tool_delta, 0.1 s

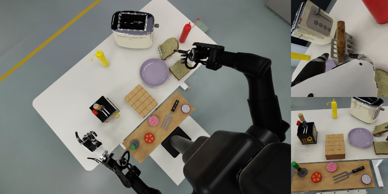R 196 860 446, -67 49 56, 67 72 18, 45, tips -21 109 187, -21 173 203, -34 117 152, -55 123 145, -76 129 139. L -322 779 -52, -24 -68 69, -90 42 10, 97, tips 17 102 166, 17 227 176, 30 145 130, 52 150 125, 74 154 119. Camera 953, 0 98 18, 100 0 0

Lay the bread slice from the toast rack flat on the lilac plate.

R497503515499499500497t500499500i500500500
